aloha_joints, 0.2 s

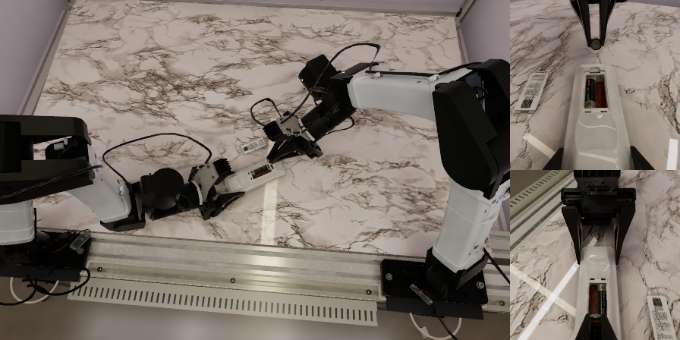R joints 37 116 73 -41 -55 -81, 220 -69 68, -43 70 -57, 86 51 -2, 9. L joints -70 119 28 70 -8 -4, 174 12 12, 46 -81 -36, -87 -50 1, 51. Camera -104 -57 716, 41 4 -91, 8 -100 0
[-1.222, 2.085, 0.480, 1.219, -0.136, -0.072, 0.54, 0.640, 2.016, 1.273, -0.715, -0.965, -1.411, 0.10]

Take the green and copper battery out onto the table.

[-1.222, 2.085, 0.480, 1.219, -0.136, -0.072, 0.11, 0.552, 2.045, 1.344, -0.910, -0.975, -1.605, 0.00]
